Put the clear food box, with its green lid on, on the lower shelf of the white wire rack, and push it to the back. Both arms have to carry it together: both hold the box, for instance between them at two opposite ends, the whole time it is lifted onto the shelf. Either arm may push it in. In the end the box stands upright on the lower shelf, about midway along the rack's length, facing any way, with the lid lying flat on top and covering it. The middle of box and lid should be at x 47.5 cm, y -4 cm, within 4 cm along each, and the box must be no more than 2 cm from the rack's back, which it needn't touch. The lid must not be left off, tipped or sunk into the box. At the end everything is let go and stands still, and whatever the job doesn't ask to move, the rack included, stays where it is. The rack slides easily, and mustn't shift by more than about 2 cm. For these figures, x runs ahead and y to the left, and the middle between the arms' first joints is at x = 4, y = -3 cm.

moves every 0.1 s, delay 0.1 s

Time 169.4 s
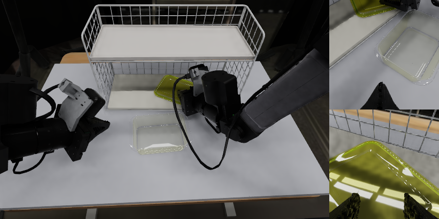C552 R517607356462544581591507540046 L467591313560559554564505423000

R511509488494503496500
R511509490494502496500
R510509490495501496500
R510509491495501496500
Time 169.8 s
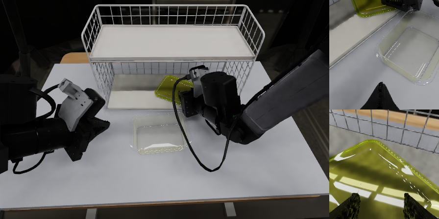C552 R517607355464545582593506537046 L467591313560559554564505423000

R510509491495501497500
R509509492495501497500
R507509493496501497500
R505508495497500498500
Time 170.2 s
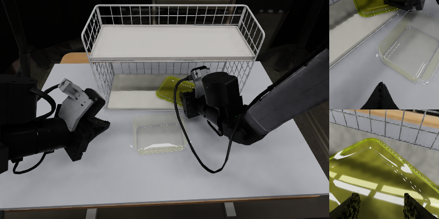C552 R519607353465547581593506537046 L467591313560559554564505423000

R504508497497500498500
R503508497497500498500
R502508497497500498500
R502507498498500498500
R502507498
R502507498
R502507498
R502507498
R502506498
R502505498
R502505498
R502505499
R502505498
R501505498
R501505499
R502505499
R501505499
R501505499
R501504499
R505506498497502499500
R510507497496504498500
R514507495494506498500
R519508494493508497500
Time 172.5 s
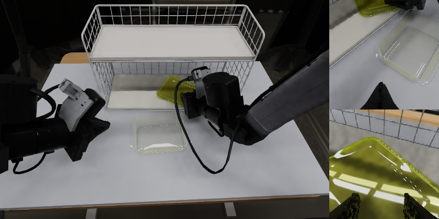C552 R519607353465547581593506536046 L467591313560559553563505423000

R522508491492510496500
R522508490491510496500
R522508489491510497500
R521507488491510497500
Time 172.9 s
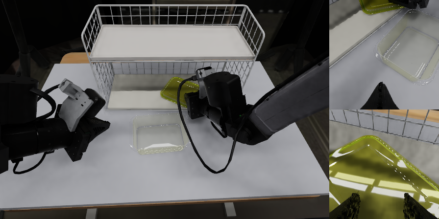C552 R522607352470550581595506531046 L467591313560559553563505423000

R521507487491510497500
R519507486492510497500
R517506486492509497500
R515506485492508498500
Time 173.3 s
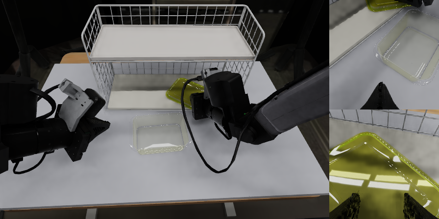C552 R527607351478554581597506523046 L467591313560559553563505423000

R514506485492507498500
R512505484493506498500
R508504486494504498500
R504503488495502499500
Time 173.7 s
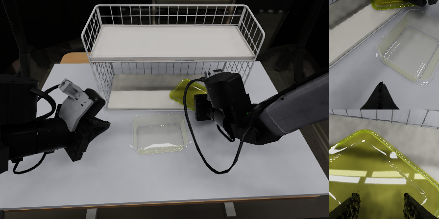C552 R530608348484557580599506515046 L467591313560559553563505423000

R502503491495500499500
R501503492496500499500
R501503492496499499500
R501503493496499499500
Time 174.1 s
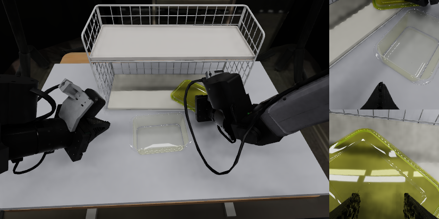C552 R530608347486558580599506513046 L467591313560559553563505423000

R501503493496499499500
R501503493496499499500
R501503493496499499500
R501503493496499499500
R501503493496499499500
R501503493496499499500
R501503493496499499500
R501503493496499499500
R501503493496499499500
R502503491496502499500
R504504490496504499500
R504503489497505499500
R503502490497505500500
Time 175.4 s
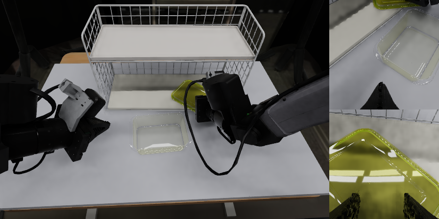C552 R531608347488558580599506511046 L467591313560559553563505423000

R501500491498504500500
R500498493499502500500
R499495494500501500500
R498493495501500500500
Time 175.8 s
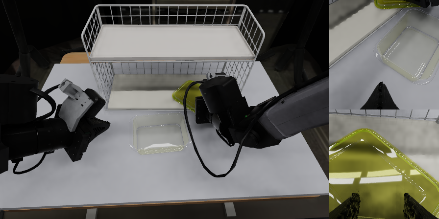C552 R531608346492558581600506506046 L467591313560559553563505423000

R496490495503497500500
R493486495504495501500
R494480494507489498500
R494475494509482494500
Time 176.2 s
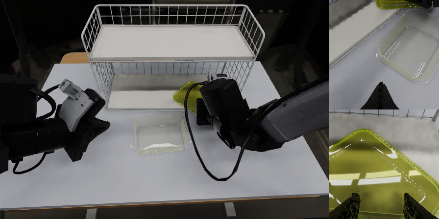C552 R532608344493557582600505506046 L467591313560559553563505423000

R495470492513471488500
R495465492515462485500
R494463494519455482495
R492461496523451479495
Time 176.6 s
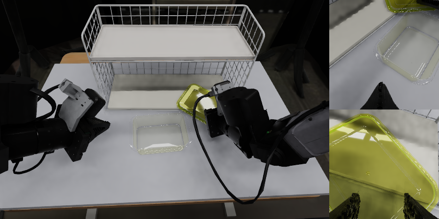C552 R536608338486558580597491524046 L467591313560559553563505423000

R489462495530443473494
R490462492536437467500
R492465491542434464494
R494467489546433462500
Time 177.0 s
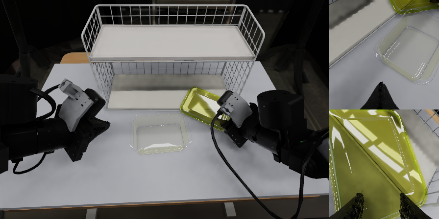C552 R542609330463557573564459564037 L467591313560559553563505423000

R491467494547439467500
R490467497547445471500
R487471501545452477500
R486475504542458482500
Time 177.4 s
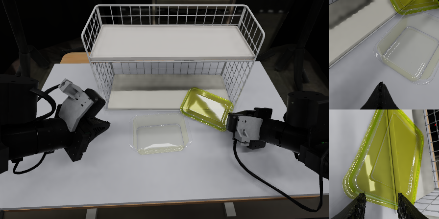C552 R547610326447554565514430570034 L467591313560559553563505423000

R485476508540463487495
R487481509536468489495
R490485510529476492500
R493488511522483495500
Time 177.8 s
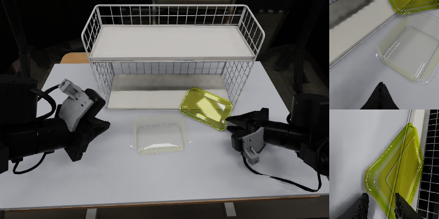C552 R547613323433548556478415547029 L467591313560559553563505423000

R495487511516490497500
R496487511512494499500
R497487511509496499500
R497487511508497500500
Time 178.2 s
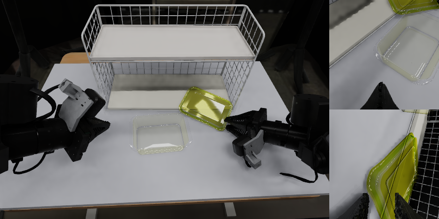C552 R547613323430546555471412536028 L467591313560559553563505423000

R497487511507497501500
R497487511507498501500
R498487511506498501500
R498488510506499501500
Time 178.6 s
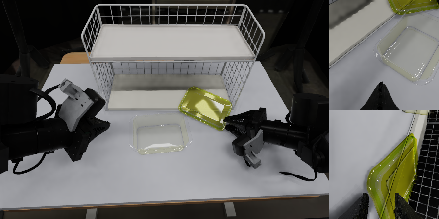C552 R546614324429546554469411535028 L467591313560559553563505423000

R498489508506499501500
R499489507506499501500
R499489507506499501500
R498489506505499501500
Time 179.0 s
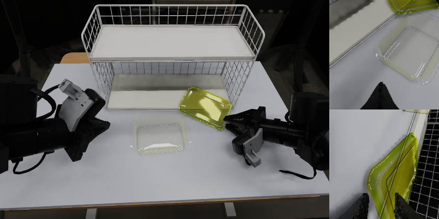C552 R547613325429546554469411534028 L467591313560559553563505423000

R498490504505499501500
R498492502504499501500
R498492502504499501500
R498493502503499501500
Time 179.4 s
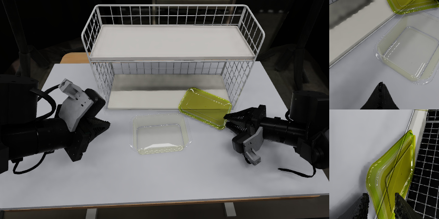C552 R547613326429545555469411533028 L467591313560559553563505423000

R498494501503499501500
R499495501
R499497500
hold
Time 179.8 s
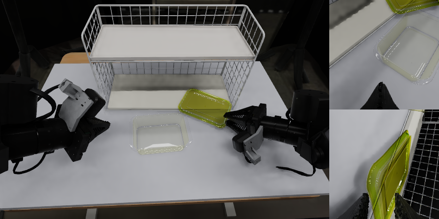C552 R546611326429543555469410531028 L467591313560559553563505423000

hold
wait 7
R499502500499499500500
R497504500499498500500
R495505503499496500500
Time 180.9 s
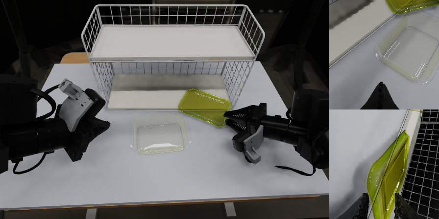C552 R546611326428542555470409530028 L467591313560559553563505423000

R494506507498495499500
R494507511498495499500
R494509511497495499500
R496513506495496499500
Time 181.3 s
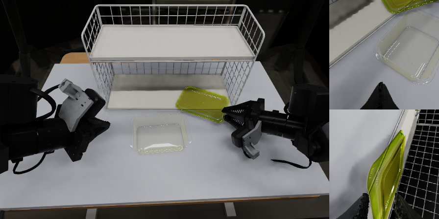C552 R545609330426540554469408525028 L467591313560559553563505423000

R497514504494498499500
R499513501494499499500
R499513499495499499500
R500512498495499499500
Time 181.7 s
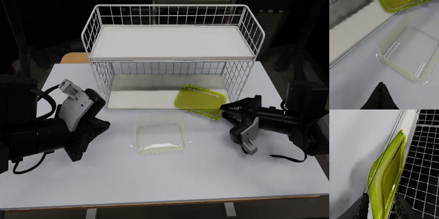C552 R544610332425540553468408525028 L467591313560559553563505423000

R500512498495499499500
R500511498495500499500
R499511498495500499500
R500510499495500499500
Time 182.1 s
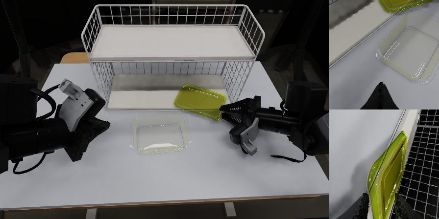C552 R544611331425541552468409525028 L467591313560559553563505423000

R500507499497500499500
R500504500
R500502499
hold
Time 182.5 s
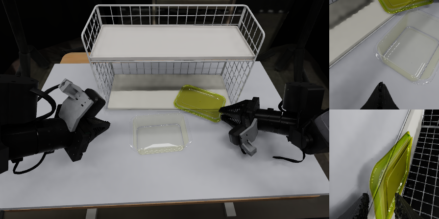C552 R544612331425543551467410528028 L467591313560559553563505423000

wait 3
R499500502
R498499503
R495499505
R493500506
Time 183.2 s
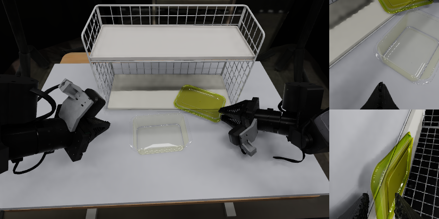C552 R544612331425543550467410528028 L467591313560559553563505423000

R494501505
R496502505
R499500505499503500500
R500500505499503500500
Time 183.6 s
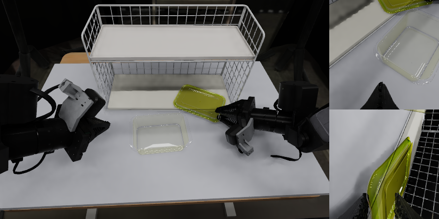C552 R542613331424543549466410527028 L467591313560559553563505423000

R501499505500503500500
R501499505499503500500
R501499504499503500500
R501499504499503500500
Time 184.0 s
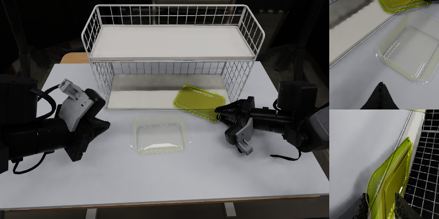C552 R541613332424543548466410527028 L467591313560559553563505423000

R501500503499503500500
R501499502
R501499502
R500498501
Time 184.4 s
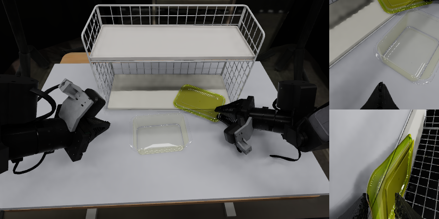C552 R542613332425544550466410529028 L467591313560559553563505423000

R500498501
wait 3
R500498501
hold
hold
R499495500502499503500
R498491500504498506500
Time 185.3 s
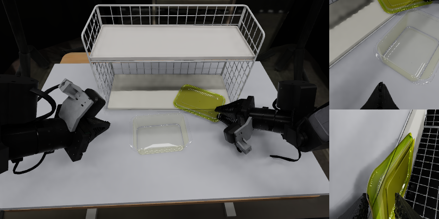C552 R542613333426544550467410530028 L467591313560559553563505423000

R499488500505498508495
R499488497505497510495
R499491494504497510494
R501492492504497510500
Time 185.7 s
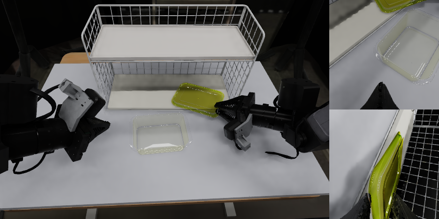C552 R541609334423537552472407524023 L467591313560559553563505423000

R501492492504497510495
R502492493504497510500
R502493493503498508495
R502494493503498507500
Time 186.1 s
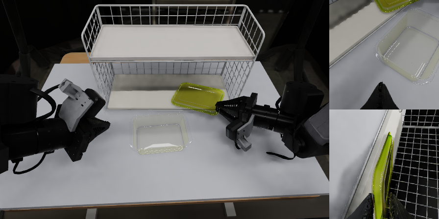C552 R541608334420528553479404520017 L467591313560559553563505423000

R502496493502498506500
R502500493501499504500
R503503492500499503495
R504504492499499501495
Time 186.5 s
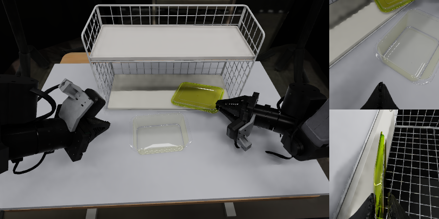C552 R540606335419523553483403516014 L467591313560559553563505423000

R504506492498499501494
R503505494
R502505495498499500494
R502505494
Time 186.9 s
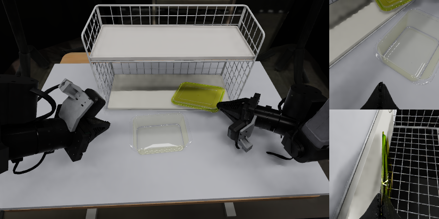C552 R541606334418522553484403515003 L467591313560559553563505423000

R502505495
R502505495
R501504497
R500503498
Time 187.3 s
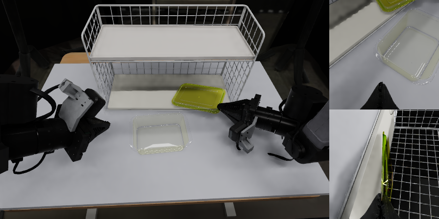C552 R541606333418522553484403516003 L467591313560559553563505423000

R500503498
R500503498
R500503499
R500503499
R500502499
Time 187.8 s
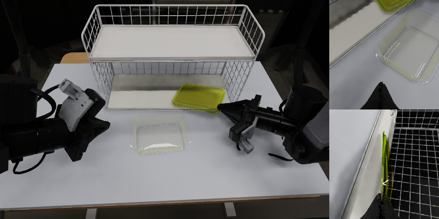C552 R541607333418522553484403516002 L467591313560559553563505423000

R500502499
R500502499
R500502499
R500502499
R500502500
hold
R500502500
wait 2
R500502498 L506502501499502504514
R501502496497500500498 L512505503498505507507
R502498496497499500498 L527507506495510511512
R502494495497499500498 L536510509493514514506
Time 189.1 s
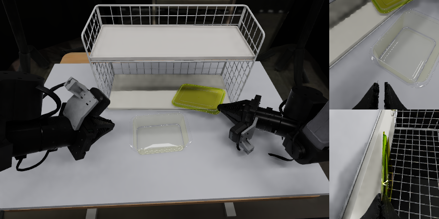C552 R541607333418522552484403516002 L471591314561561550560505420009

R503489495 L546512510492518516517
R503486496 L549513510492520517512
R503486499 L548512508493520518514
R502485501502501500498 L543515506493519518509
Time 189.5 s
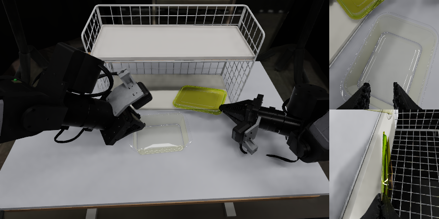C552 R542605331418525551483403520003 L486593318561572532544503410026

R501486503504501500498 L530518501495516517506
R501486504506501501498 L519522498495513516500
R501486505507501501498 L511527495496511514500
R501486505507501501498 L509530497497510513500
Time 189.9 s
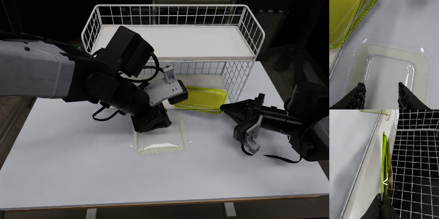C552 R542604331418526550483404522003 L504595322556581517524504403035

R501486505507501501498 L508532498498508511500
R501486505507501501498 L508532500500507509500
R501486505507501501498 L504530499500504506500
R501486505506501501498 L502528500500502504500
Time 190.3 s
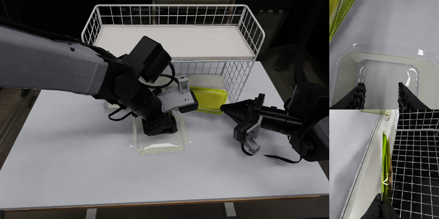C552 R542604330418526551483404522002 L508604321550586510515503401035

R501487505506501501498 L500525501
R500488505505501500498 L499526500
R500492504504501500498 L497526497500500503500
R500496503 L494526495499500504500
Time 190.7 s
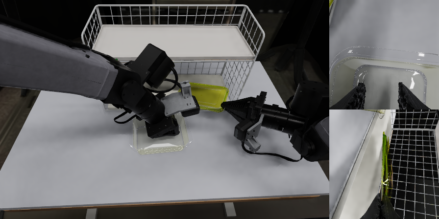C552 R542602331418523552484403518002 L510607323551586511515504401035

R500499502 L492524492498501504500
L492522490497502505500
L491521486497504505500
L490520484496506505500
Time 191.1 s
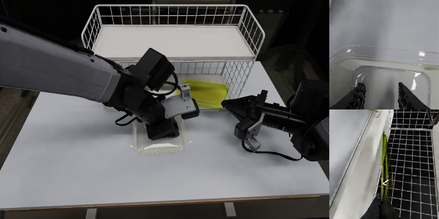C552 R542601331418522552484403516002 L510609323550586511514504401035

L488519480496509505500
L488518477495512505500
L486518473494514504500
L485518471494516504500
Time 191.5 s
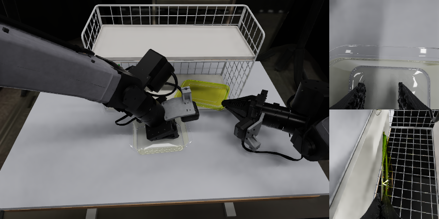C552 R543601332418523553484403517002 L510610322550586510508506401035

L484517469494517504500
L484515470494517504500
L484514472494516504500
L483513474494514504500
